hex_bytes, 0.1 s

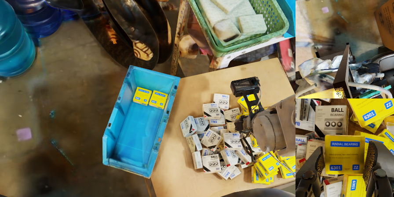R 280 940 289, -2 92 38, 98 -6 20, 50. L -375 542 183, -1 83 56, 100 3 -3, 121. Camera 1016, 0 94 35, 100 0 0

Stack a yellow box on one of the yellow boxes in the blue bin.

86B7BF7337F37F0804EE6800800800800800800000
